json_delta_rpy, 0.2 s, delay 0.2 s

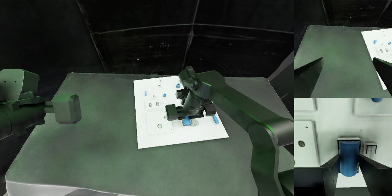R 424 -144 38, 4 0 -100, 15 -99 1, 27. L 350 252 267, 75 1 -67, 2 -100 1, 86. Camera 175 -7 540, 57 6 -82, 5 -100 -4

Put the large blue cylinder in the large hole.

{"right": {"position": {"x": -0.9, "y": 0.1, "z": -0.8}, "grip": 0.48}}
